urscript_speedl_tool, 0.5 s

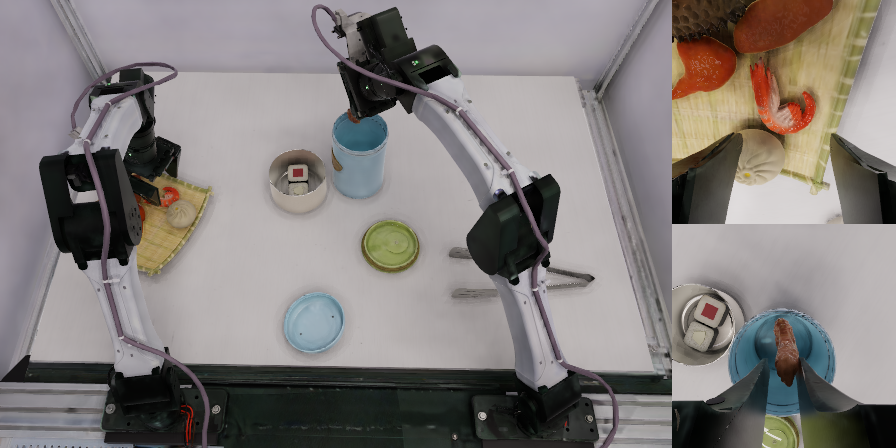R 38 733 666, -34 72 60, 87 0 50, 18. L -355 885 602, -27 96 7, 32 2 95, 64. Camera 945, 0 87 50, 100 0 0

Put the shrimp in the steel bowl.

speedl(in_tool([-0.033, 0.000, 0.044, 0.01, -0.14, 0.00]), a=5) # right
rq_move(223) # right
speedl(in_tool([-0.007, 0.000, 0.031, 0.00, -0.01, 0.00]), a=5) # left
rq_move(66) # left
